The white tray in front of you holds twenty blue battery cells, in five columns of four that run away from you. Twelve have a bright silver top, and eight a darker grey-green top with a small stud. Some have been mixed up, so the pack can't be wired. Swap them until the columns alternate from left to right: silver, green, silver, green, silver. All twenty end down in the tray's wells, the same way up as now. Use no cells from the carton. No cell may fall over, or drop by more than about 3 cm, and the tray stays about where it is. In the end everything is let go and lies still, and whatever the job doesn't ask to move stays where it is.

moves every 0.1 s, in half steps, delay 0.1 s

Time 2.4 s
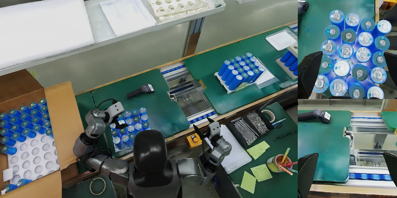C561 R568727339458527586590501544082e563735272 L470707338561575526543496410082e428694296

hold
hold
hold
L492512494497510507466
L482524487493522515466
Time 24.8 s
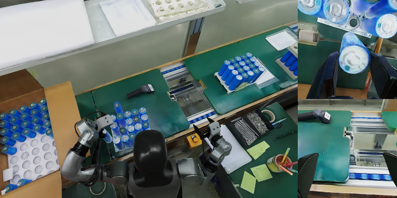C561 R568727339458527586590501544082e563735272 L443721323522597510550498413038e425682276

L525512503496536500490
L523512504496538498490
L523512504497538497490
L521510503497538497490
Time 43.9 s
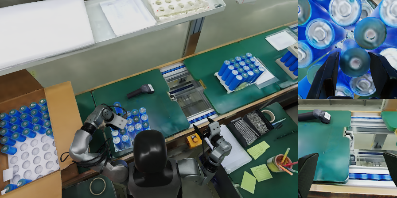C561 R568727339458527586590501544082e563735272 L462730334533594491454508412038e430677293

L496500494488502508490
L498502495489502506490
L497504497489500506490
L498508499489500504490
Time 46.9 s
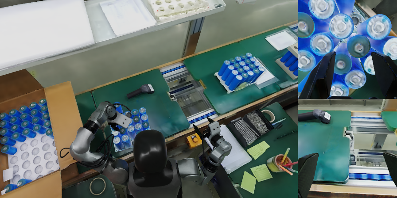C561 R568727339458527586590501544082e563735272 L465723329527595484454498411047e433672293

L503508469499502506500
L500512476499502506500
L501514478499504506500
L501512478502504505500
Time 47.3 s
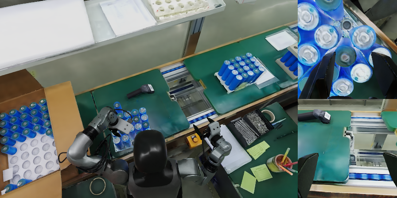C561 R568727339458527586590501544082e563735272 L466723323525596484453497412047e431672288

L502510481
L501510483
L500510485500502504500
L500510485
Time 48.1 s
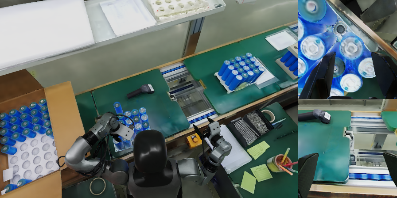C561 R568727339458527586590501544082e563735272 L467725318523596484452497412047e429673285

L497504501
L497504501
L497504501
L497504501
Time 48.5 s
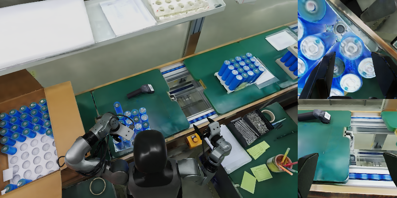C561 R568727339458527586590501544082e563735272 L467725318523596484452497412047e429673285

L498504499
hold
hold
hold
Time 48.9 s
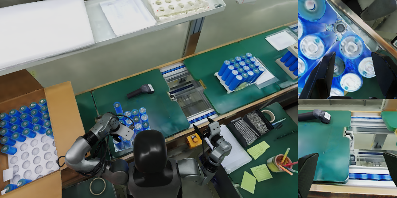C561 R568727339458527586590501544082e563735272 L467725318522596484452497412047e429673285

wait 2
L503518499
L503534497
L506540496
L506534496
L505520498
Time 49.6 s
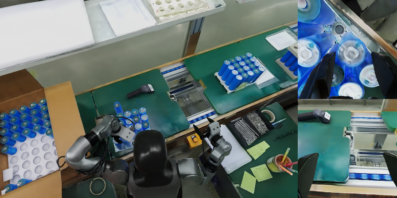C561 R568727339458527586590501544082e563735272 L468731317522596484452496412047e429674286

L500510500
L499504502502502501475e495512502
L499502502501500503475e495512502
L499498502502500501486
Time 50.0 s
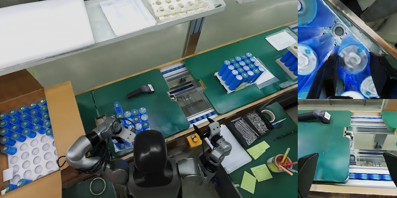C561 R568727339458527586590501544082e563735272 L468733317522596484451497413037e429675287

L497498501502500501486
L499498502502500501486
L499486502
L499472502
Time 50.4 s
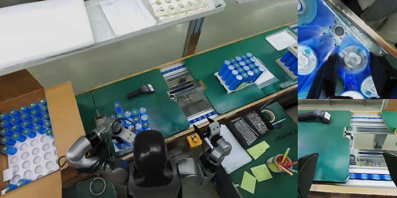C561 R568727339458527586590501544082e563735272 L468733317522596484451497413038e429675287

L502454495500498500490
L505446489499494497490
L515452463500494496490
L523464440
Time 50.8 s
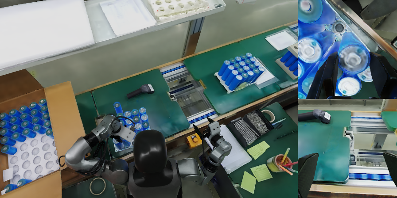C561 R568727339458527586590501544082e563735272 L468726316520597486453497412038e429675285

L519482449
L525488459
L530488467
L529488474
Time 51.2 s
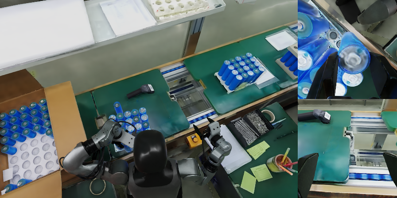C561 R568727339458527586590501544082e563735272 L471722308521597486454497411038e428675281

L528494486
L529496498
L531496503
L529496504e511492525
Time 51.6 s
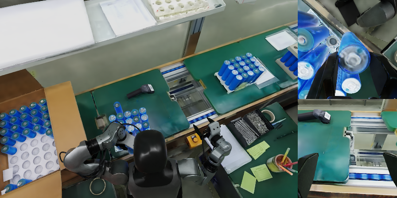C561 R568727339458527586590501544082e563735272 L476722306520597486453497412038e430671283

L524496504e509498524
L523494504
L523492508
L522496505
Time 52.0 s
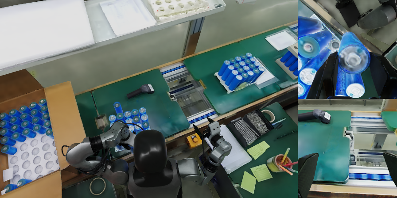C561 R568727339458527586590501544082e563735272 L479721307520597486453497412038e432669287

L518496504
L513496501
L506496501
L504498500
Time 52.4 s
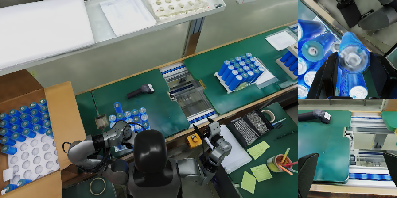C561 R568727339458527586590501544082e563735272 L481721307520597486453497412038e433668288

L504498500
L504498500
L504498500
hold
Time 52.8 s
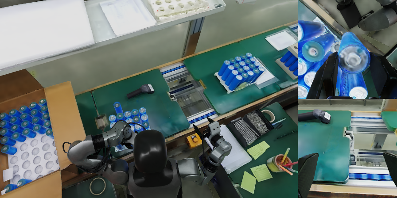C561 R568727339458527586590501544082e563735272 L481721307521597486454497411038e433668288

hold
hold
hold
L497506516500500504490
L493514530501500507490
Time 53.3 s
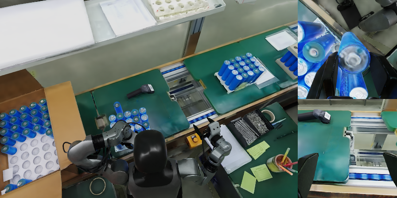C561 R568727339458527586590501544082e563735272 L482721307521597485454497411038e433668289

L487518544505502504490
L483516547508500501490
L484512545509502500490
L486508535507502499490
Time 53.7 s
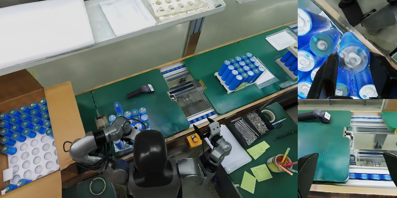C561 R568727339458527586590501544082e563735272 L480724314520597487454497411038e434669291

L492504523
L493510510507504499490
L494514504507504499490
L494518499509504500490
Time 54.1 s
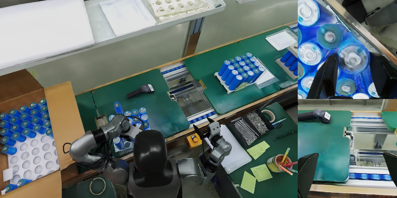C561 R568727339458527586590501544082e563735272 L479726318522597489454501411038e433671292

L496518500509504500490
L496518500510506498490
L496518500508506497490
L497512501507506499490
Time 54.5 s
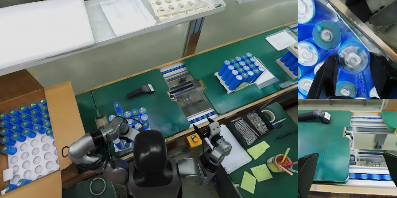C561 R568727339458527586590501544082e563735272 L478729318524597493453505412038e431673290

L500506500504504500490
hold
hold
hold
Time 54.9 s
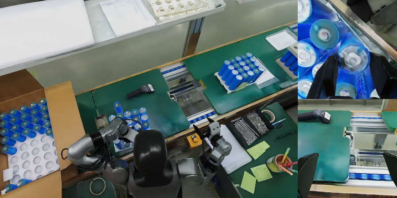C561 R568727339458527586590501544082e563735272 L478730318524597494452507412038e431674290

hold
hold
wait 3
L499506502
L498512504503500499490
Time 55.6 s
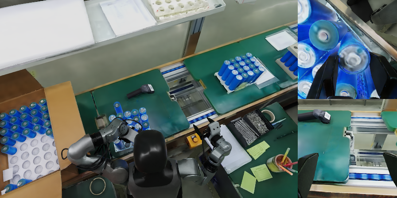C561 R568727339458527586590501544082e563735272 L478730318524597495452507413038e431674290

L497510501
L495506496
L495502491
L494502489
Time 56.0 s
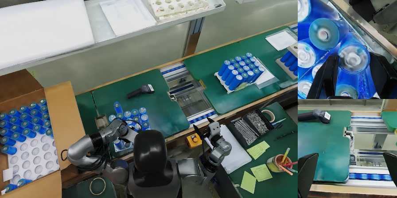C561 R568727339458527586590501544082e563735272 L477731318525597497452510413038e430674289

L494502489
L494502489494500504490
L493502490493500506490
L493502490490500507490
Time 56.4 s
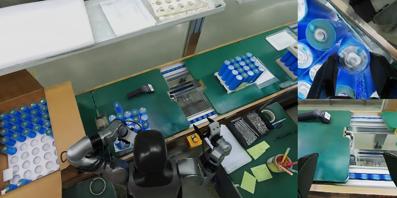C561 R568727339458527586590501544082e563735272 L477731317525597496452509413038e430675288

L495500496490500507490
L495500496488498508490
L497502497488498508490
L499504497489498506490
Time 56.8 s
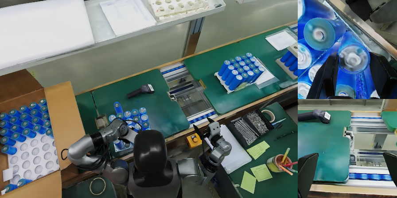C561 R568727339458527586590501544082e563735272 L477731317522597494451506413038e431674290

L502504501489498506490
L503506503489498504490
L502504501490498502490
L503504503490498502490
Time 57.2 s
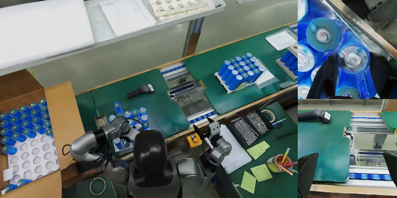C561 R568727339458527586590501544082e563735272 L477732319520598490451501413038e433672293

L505506504492498503490
L507506508492500503490
L505502504495498502490
hold
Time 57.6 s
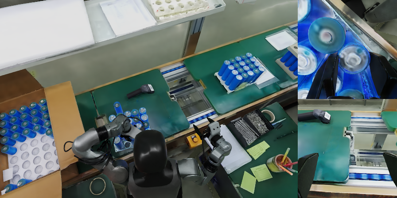C561 R568727339458527586590501544082e563735272 L478733320518597487450497413037e435672296

hold
hold
hold
L499500497497500501514
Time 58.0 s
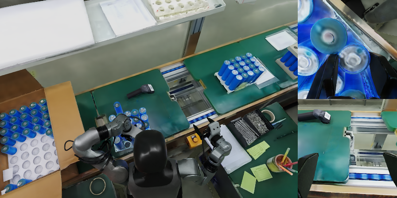C561 R568727339458527586590501544082e563735272 L478733320518597486451497413037e435672297

L499500497498500499511
L499500497498500499507
hold
hold
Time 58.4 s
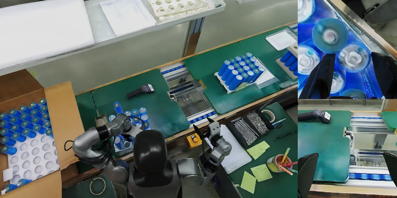C561 R568727339458527586590501544082e563735272 L478733320518597486451497413047e435672297

hold
L498482499
L500464500500498500500
L511452514503496499500
L522452523501494498500
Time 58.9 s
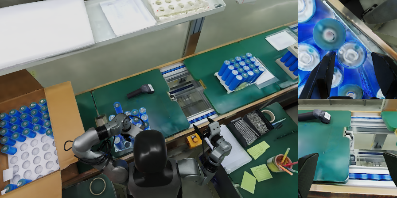C561 R568727339458527586590501544082e563735272 L478729320518597485451496413047e436671296

L538466541501494498500
L548478554502496496500
L548486554502496495500
L540488549502496495500
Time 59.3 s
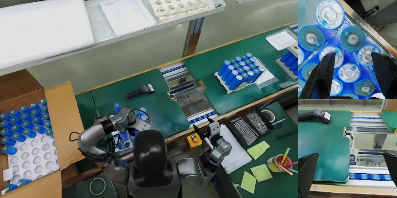C561 R568727339458527586590501544082e563735272 L485725326518597485453495412047e441668301

L527490532
L522496525502500496500
L519500522
L519502522502502496500
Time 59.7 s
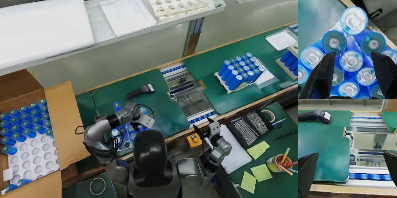C561 R568727339458527586590501544082e563735272 L489725332520597485453495412047e446669306

L517500521
L513498519503502497500
L511498518
L512498517503502499500
